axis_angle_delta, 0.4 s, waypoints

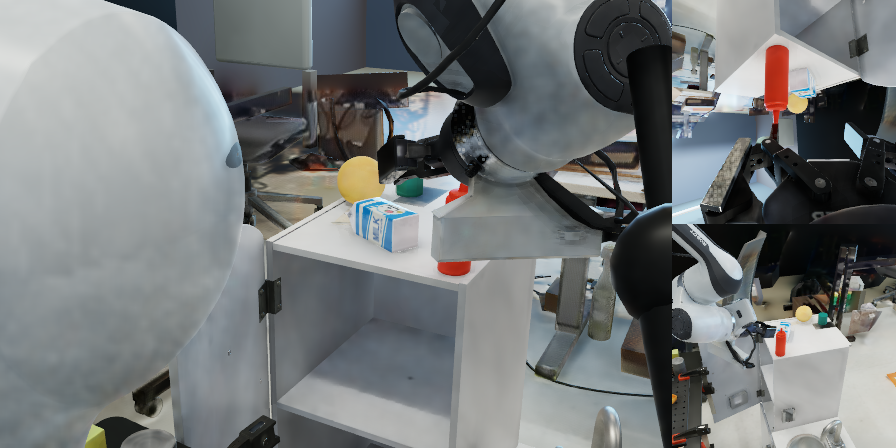R 565 97 123, 60 64 -48, -72 69 3, 80. Camera -92 -243 341, 77 54 -35, 58 -82 0

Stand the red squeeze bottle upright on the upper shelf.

position: 0.8 -3.1 -1.9; rotation: -0.46 -0.29 -0.84 3.3; gripper: 8.0
